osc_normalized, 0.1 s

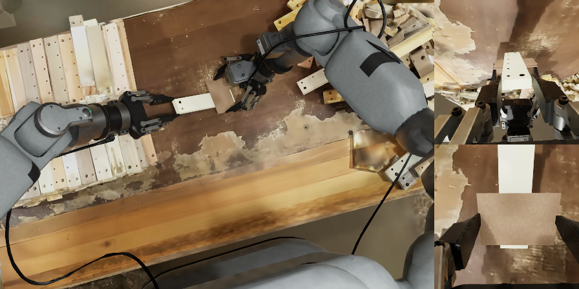R 427 -87 35, -5 61 -79, 99 10 1, 75. L 413 19 96, 8 -78 -62, 99 10 0, 30. Camera 136 4 1257, 15 -4 -99, -26 -96 0

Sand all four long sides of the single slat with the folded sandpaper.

[-0.008, 0.073, 0.049, 0.022, 0.010, -0.010, 0.31, 0.000, 0.000, 0.003, 0.000, 0.000, 0.000, 1.00]
